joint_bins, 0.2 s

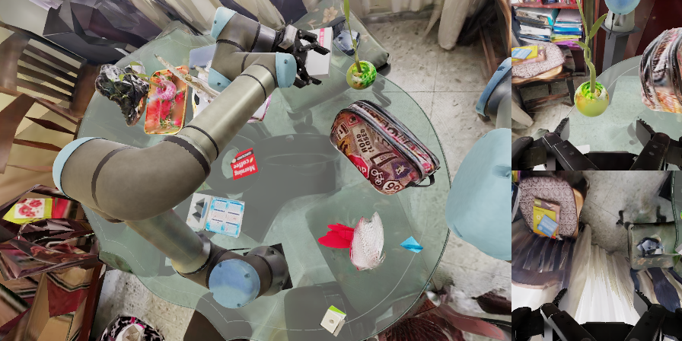R joints 45 -128 110 -95 -70 -41, 363 -516 438, 50 -7 -86, 13 99 0, 88. L joints 58 -60 97 -129 -134 267, 441 -38 115, -44 -53 -72, -79 62 3, 88. Camera 1 -1 852, 33 33 -89, -36 -82 -44

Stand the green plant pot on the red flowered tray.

128 128 128 128 128 128 255 128 139 118 133 116 139 255
